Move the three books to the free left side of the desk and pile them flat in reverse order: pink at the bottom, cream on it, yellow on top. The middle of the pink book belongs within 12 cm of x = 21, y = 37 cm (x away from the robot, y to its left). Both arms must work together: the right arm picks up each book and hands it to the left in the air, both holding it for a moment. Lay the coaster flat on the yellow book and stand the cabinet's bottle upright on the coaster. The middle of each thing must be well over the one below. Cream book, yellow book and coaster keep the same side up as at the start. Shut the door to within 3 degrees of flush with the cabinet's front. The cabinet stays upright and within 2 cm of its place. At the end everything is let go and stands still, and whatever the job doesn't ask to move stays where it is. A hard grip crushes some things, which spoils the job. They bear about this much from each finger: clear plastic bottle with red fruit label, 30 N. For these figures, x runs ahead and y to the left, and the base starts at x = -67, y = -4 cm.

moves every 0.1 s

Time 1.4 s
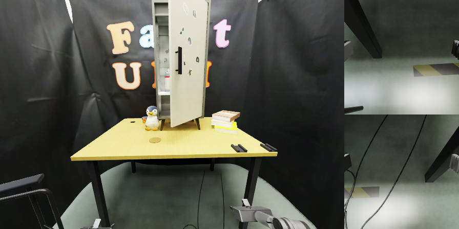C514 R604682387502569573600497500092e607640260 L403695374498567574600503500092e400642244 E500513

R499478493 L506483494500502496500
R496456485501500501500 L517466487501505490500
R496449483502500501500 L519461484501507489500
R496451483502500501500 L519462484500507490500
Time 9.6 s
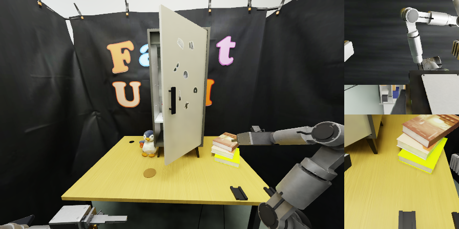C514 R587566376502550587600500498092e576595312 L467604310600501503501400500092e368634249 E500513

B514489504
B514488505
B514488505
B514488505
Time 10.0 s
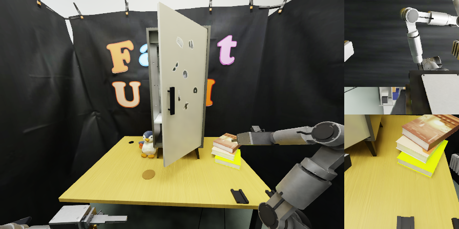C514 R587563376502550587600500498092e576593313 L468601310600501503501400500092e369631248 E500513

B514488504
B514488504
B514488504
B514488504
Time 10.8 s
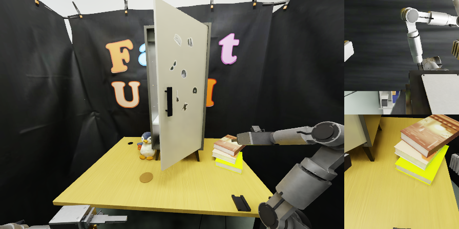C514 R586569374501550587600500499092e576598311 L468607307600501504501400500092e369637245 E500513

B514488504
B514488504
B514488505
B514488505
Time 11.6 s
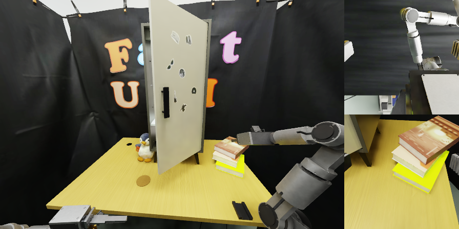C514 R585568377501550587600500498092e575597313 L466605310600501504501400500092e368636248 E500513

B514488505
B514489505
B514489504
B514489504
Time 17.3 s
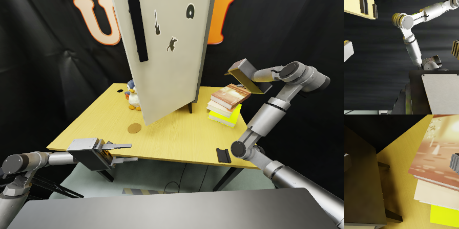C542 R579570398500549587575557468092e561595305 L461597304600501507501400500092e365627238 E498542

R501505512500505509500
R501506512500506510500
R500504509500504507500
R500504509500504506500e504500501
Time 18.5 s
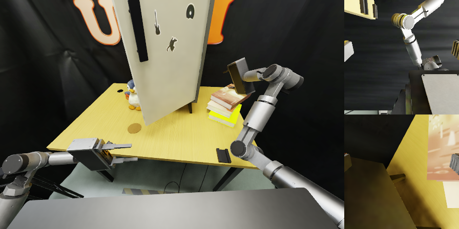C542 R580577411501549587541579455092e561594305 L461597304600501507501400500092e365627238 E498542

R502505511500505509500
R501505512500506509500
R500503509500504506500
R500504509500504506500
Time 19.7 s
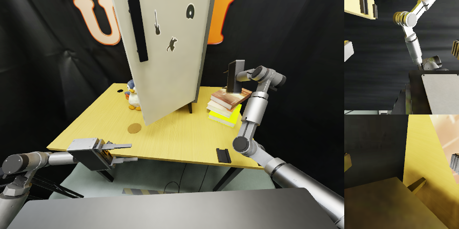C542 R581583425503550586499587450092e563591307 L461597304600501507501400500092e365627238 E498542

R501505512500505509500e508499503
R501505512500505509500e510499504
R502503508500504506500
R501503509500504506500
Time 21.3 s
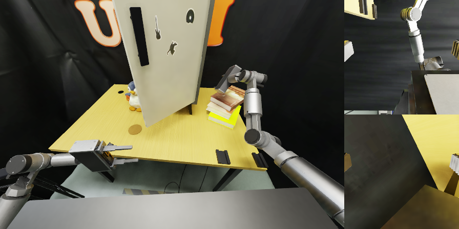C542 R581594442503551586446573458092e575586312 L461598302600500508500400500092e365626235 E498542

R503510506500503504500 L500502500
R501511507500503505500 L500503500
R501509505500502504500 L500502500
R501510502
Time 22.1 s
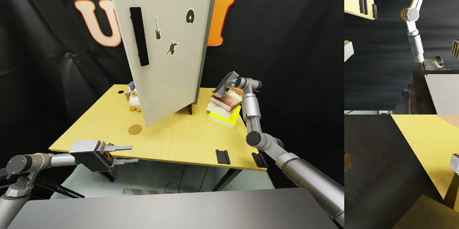C542 R581603444503551586440570460092e577588311 L461598302600500508500400500092e365626235 E498542

R502506495500498500500
R504501490500495500500
R505500489500495500500
R505500489500496500500
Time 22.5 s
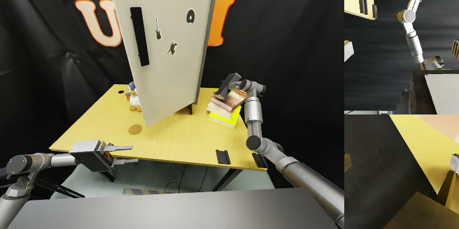C542 R582604441498551586442570458092e578593309 L461598302600500508500400500092e365626235 E498542

R504501491500496500500
R503501492500496500500
R502501492499495500500
R502501492499495500500
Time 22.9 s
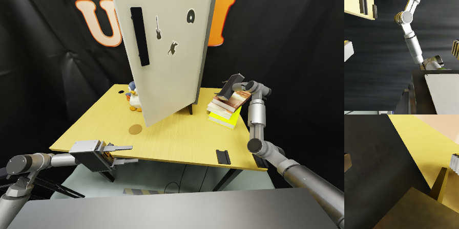C542 R583604438493551586444570454092e580595308 L461598302600500508500400500092e365626235 E498542

R503501493500495499500
R502501494500495499500
R502501494499496499500
R502501495
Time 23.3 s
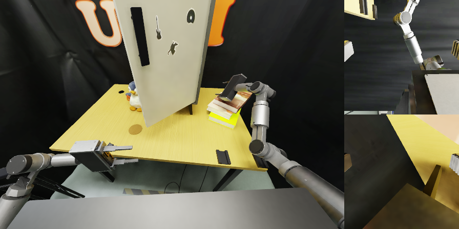C542 R584604435487551585448570451092e582597307 L461598302600500508500400500092e365626235 E498542

R502502496500497499500
R502502495500497500500
R502501495500497500500
R502502495500497499500
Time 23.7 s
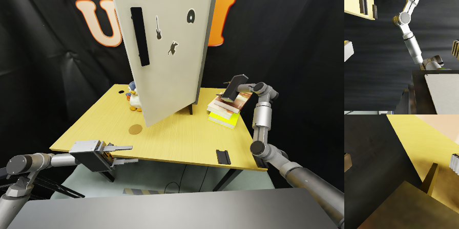C542 R584603433484550585449570449092e584598306 L461598302600500508500400500092e365626235 E498542

R502502495499497499500
R502502496499496499500e510500499
R502501496500496499500e510501498
R503502495500497499500
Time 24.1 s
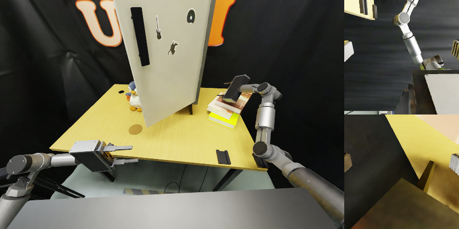C542 R585603432480550584451569447092e586599306 L461598302600500508500400500092e365626235 E498542

R502502495499497499500
R502501495499497499500
R502502496
R501502498
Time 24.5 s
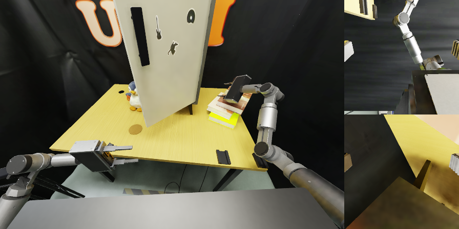C542 R585603430477550583453569445092e588599306 L461598302600500508500400500092e365626235 E498542

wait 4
R500502499
hold
R500502500
R502502498
R504502497
R504502497
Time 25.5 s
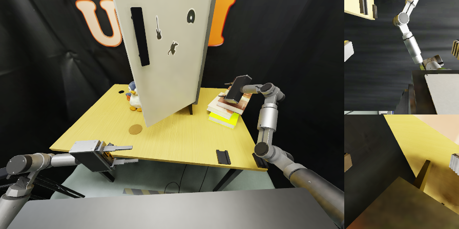C542 R586604430477550583453569445092e588599306 L461598302600500508500400500092e365626235 E498542

R504501497
R504502497
R504502497
R504501497
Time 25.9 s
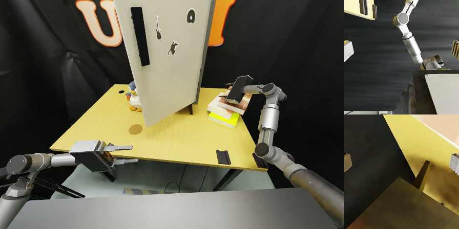C542 R587604429477550583453569445092e588600305 L461598302600500508500400500092e365626235 E498542

R502502498
R501502499
R501502499
R501502499
R501502500
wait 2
R501502499
R501482499504499495500
R500463499509498492500
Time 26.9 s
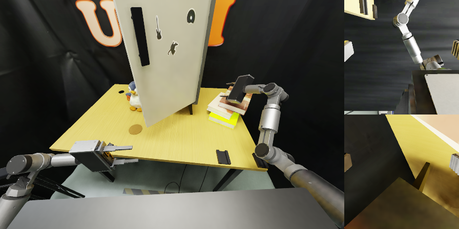C542 R589600428479549585457573447092e589601305 L461598302600500508500400500092e365626235 E498542

R503476495507499495500
R506493490504500497500
R508499488503500498500
R508499489503500498500
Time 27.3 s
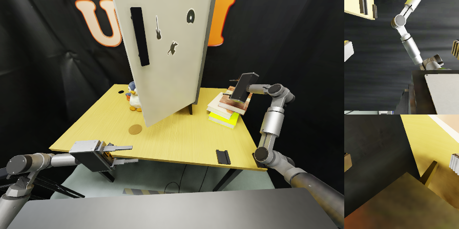C542 R591595424481543588462579453092e589604302 L461598302600500508500400500092e365626235 E498542

R508499489503500497500
R508499488503500497500
R506499491
R506500491501500499500
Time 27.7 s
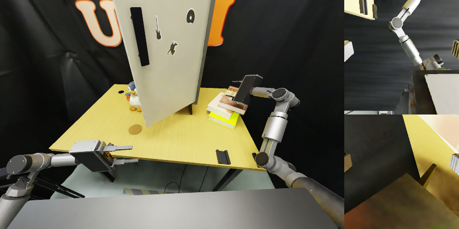C542 R594595420482541589464582455092e590608299 L461598302600500508500400500092e365626235 E498542

R507500490502499498500
R508500489503499498500
R508500489503500498500
R509500489503500498500
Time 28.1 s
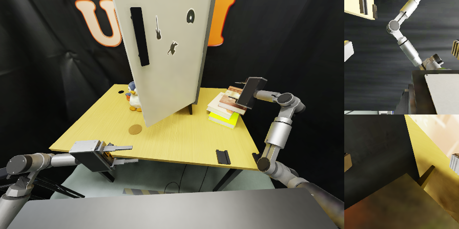C542 R597595415482538591467585458092e591612295 L461598302600500508500400500092e365626235 E498542

R509500489502500498500
R508500489502500498500
R505500492
R505500493502500499500
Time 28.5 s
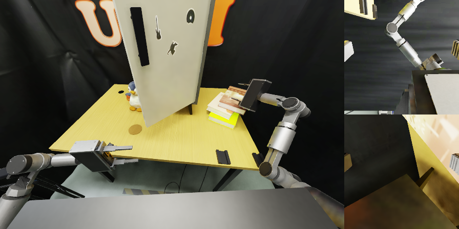C542 R600595411483536592469587461092e593615292 L461598302600500508500400500092e365626235 E498542

R507500490503500498500
R508500488502500498500
R509500488502500498500
R509500489503500498500
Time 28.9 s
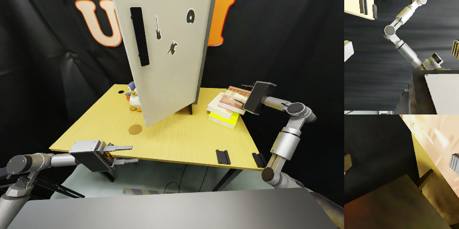C542 R603595406484532593472589464092e595618288 L461598302600500508500400500092e365626235 E498542

R508500489503500498500
R508500489503500498500
R505500493
R505500493501500499500
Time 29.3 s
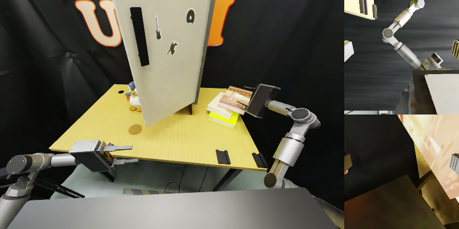C542 R606595402485530594474591467092e596621283 L461598302600500508500400500092e365626235 E498542

R507499490502500498500
R508500489503500498500
R508500489503499498500
R509500488502499498500
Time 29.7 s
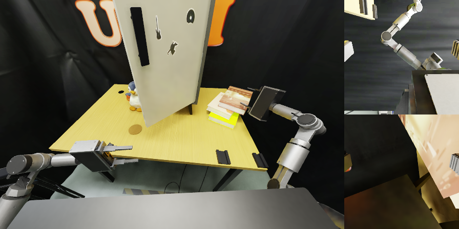C542 R609595398484526595477593471092e598624279 L461598302600500508500400500092e365626235 E498542

R509500488502500498500
R508500489503500498500
R505500493
R505501493502500499488
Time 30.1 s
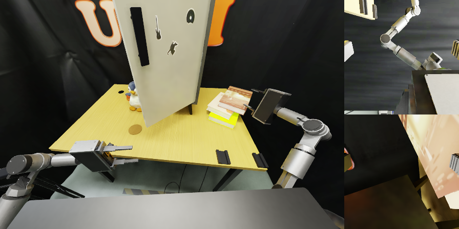C542 R612595394485523596480594474089e600626274 L461598302600500508500400500092e365626235 E498542

R507501490503500498488
R508502489503500497494
R508503489503500497500
R508503489503500498500
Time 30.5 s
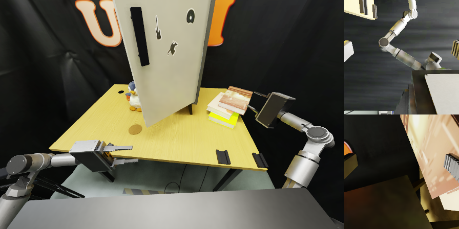C542 R615596389485519597483596478081e601628269 L461598302600500508500400500092e365626235 E498542

R508503489503500498500
R505502494
R502506498502500498500
R502510498504500497500
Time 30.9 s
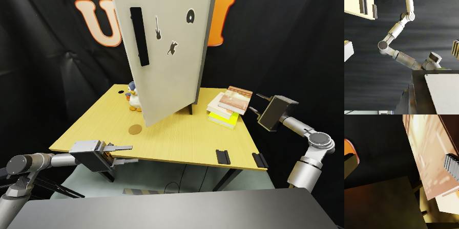C542 R617598387486516598487598483081e601630263 L461598302600500508500400500092e365626235 E498542

R501513497504499497500
R501514497504499497500
R502513498504500498500
R502513498504500498500
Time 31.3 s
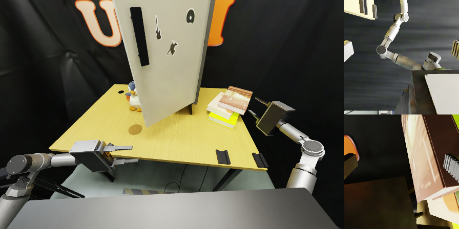C542 R618603386486510598492599489081e599632257 L461598302600500508500400500092e365626235 E498542

R501508498
R500508499502500499500
R500508500502500498500
R500509500502500499500
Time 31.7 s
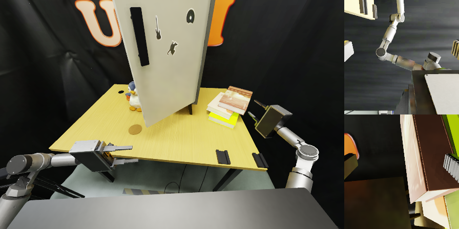C542 R618607385486507599495600492081e598633254 L461598302600500508500400500092e365626235 E498542

R500508500502500499500
R500507500502500499500
R500505500
R500505500501500499500
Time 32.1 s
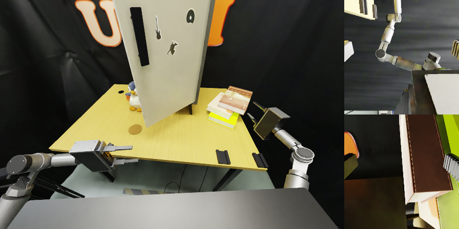C542 R618609385486505599496600494081e596634252 L461598302600500508500400500092e365626235 E498542

R500504500
R500505500501500499500
R500504500502500499500
R500504500
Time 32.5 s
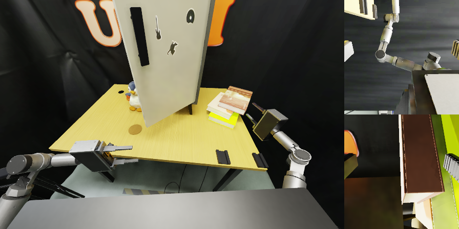C542 R618612386485503599498600497081e595634251 L461598302600500508500400500092e365626235 E498542

R500504500501500499500
R500504500
R500504500501500500500
R500504500502500499500
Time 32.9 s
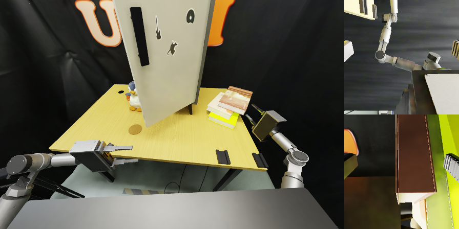C542 R618614386485501599500600499081e594634251 L461598302600500508500400500092e365626235 E498542

R500503500
R500503500
R500504500501499499500
R500502500
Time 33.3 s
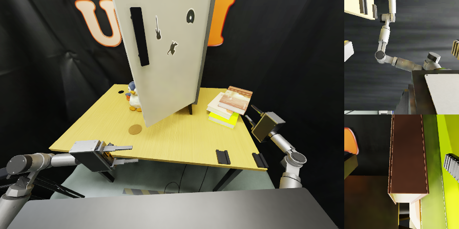C542 R618615386485500599501600500081e594634250 L461598302600500508500400500092e365626235 E498542

hold
hold
hold
R499500506
R498500512
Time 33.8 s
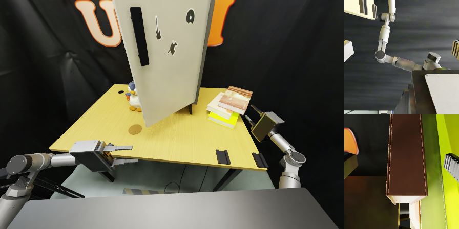C542 R618616387485500599500600500081e594634252 L461598302600500508500400500092e365626235 E498542

R498499514
R498499514
R498499514
R498499514
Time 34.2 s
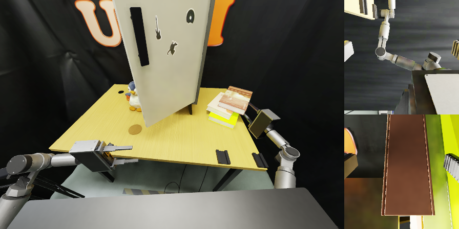C542 R617616393485500599500600500081e593633257 L461598302600500508500400500092e365626235 E498542

R499499511
R499499510
R498499513
R498499514
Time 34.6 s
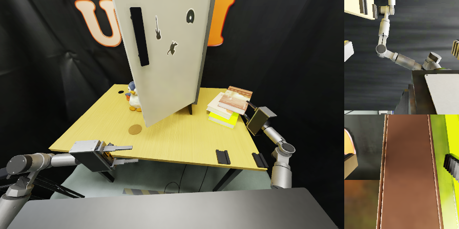C542 R616616398485500599500600500081e593632261 L461598302600500508500400500092e365626235 E498542

R498499514
R498499514
R498500514
R499499512500499500500
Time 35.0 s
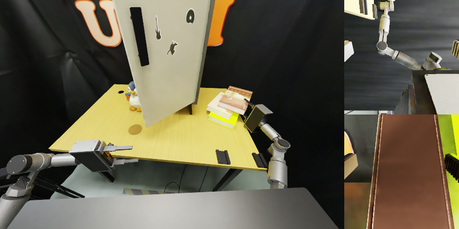C542 R615616404484500599500600500081e593630266 L461598302600500508500400500092e365626235 E498542

R500499505500499500460
R500499501500500500460
R500499500500500500460
R500499500500500500460
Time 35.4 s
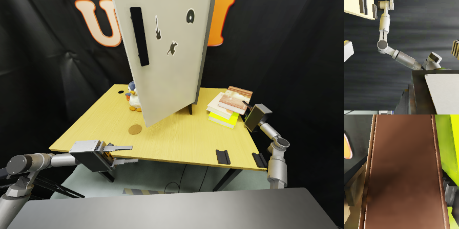C542 R615617405484501599500600499042e594630267 L461598302600500508500400500092e365626235 E498542

R500499500500500500460
R500499500501500500460
R500499500500500500460
R500499500500500500460
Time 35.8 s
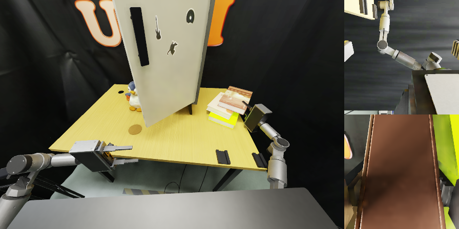C542 R615617405484501599500600499041e594630267 L461598302600500508500400500092e365626235 E498542

R500488497
R499477494
R499473493
R500472493
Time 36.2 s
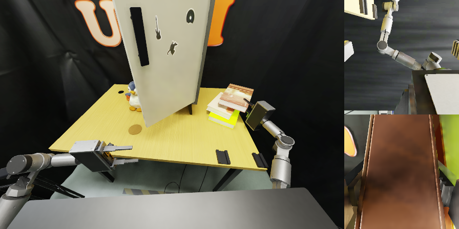C542 R614610403483501599500600499041e595630266 L461598302600500508500400500092e365626235 E498542

R501484496
R501496499
hold
hold
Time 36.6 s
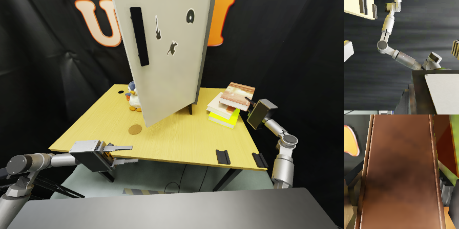C542 R614606402483501599501600499041e596630266 L461598302600500508500400500092e365626235 E498542

R501498500
R501498500
hold
R497498495500497500490 L499500502500501500500
R493498490500493500490 L498500505500502500500
R492498488500491500490 L498498506501503500500
R493498488500492500490 L499498505501503500500
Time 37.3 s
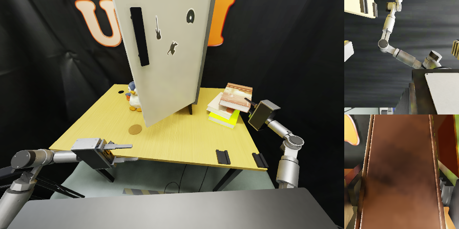C542 R611606398473501596501600499041e599630265 L460598304600501505501400500092e365625239 E498542

R495499490500494500490 L499499504
R494499490500493500490 L499499504500502500500
R493498489500492500490 L499499505500503500500
R493498488500492500490 L499499505
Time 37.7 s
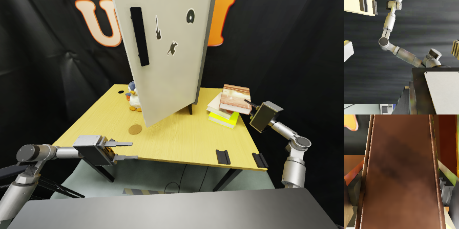C542 R608606393463501593501600499041e604630264 L460598306600501502501400500092e365625243 E498542

R494498488500492500490 L498499505500502500500
R494498490500493500490 L498499504
R494498490500493500490 L499498504500502500500
R494499488500492500490 L499499505500503500500
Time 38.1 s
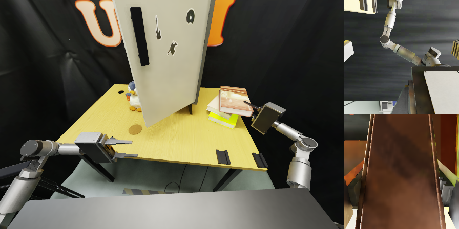C542 R605606388452502588501600499041e608629264 L459598308600501498501400500092e364624247 E498542

R493498488500492500490 L499499505500503500500
R493498488500492501490 L499498505500503500500
R494498490500493501490 L499498504
R494498490500493500490 L498499504501502500500
